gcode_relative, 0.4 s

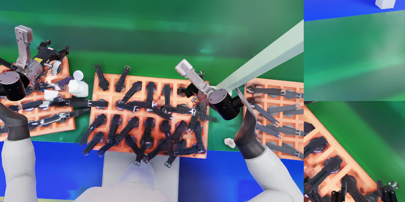R 439 -201 121, 43 30 -85, 71 -70 11, 56. L 566 314 148, 77 -24 -59, -28 -96 3, 71. Camera 244 -70 1010, 13 1 -99, 3 -100 0

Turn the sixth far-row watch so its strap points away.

T1 G91 G1 X-5.0 Y5.8 Z-7.7 A-6.0 B6.5 C12.7 S49.0
